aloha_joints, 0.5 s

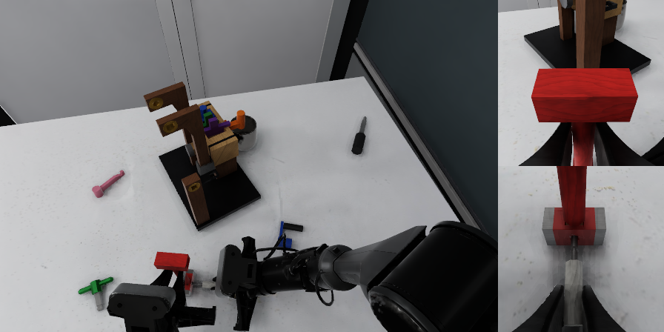R joints 29 113 -34 -61 -46 21, 246 -20 21, 19 73 -66, 97 -24 1, 11. L joints -74 100 -29 -72 -57 16, 254 47 112, 90 -23 -37, -25 -97 1, 16. Camera 81 -54 646, 57 -9 -81, -16 -99 0
[-1.295, 1.742, -0.515, -1.254, -0.994, 0.271, 0.15, 0.508, 1.976, -0.599, -1.057, -0.795, 0.374, 0.11]

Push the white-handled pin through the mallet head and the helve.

[-1.295, 1.742, -0.514, -1.254, -0.995, 0.273, 0.00, 0.539, 1.995, -0.632, -1.029, -0.794, 0.395, 0.00]
